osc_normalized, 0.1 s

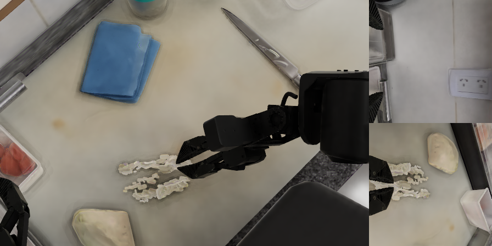R 281 -62 55, 36 61 -71, 86 -51 -1, 8. L 487 232 195, 96 -13 -24, -13 -99 -1, 95. Camera 170 41 1065, 16 -15 -98, -69 -72 0

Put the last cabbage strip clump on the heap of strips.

[-0.001, 0.008, -0.060, -0.002, 0.003, 0.010, 1.00, 0.000, 0.000, 0.000, 0.000, 0.000, 0.000, -1.00]
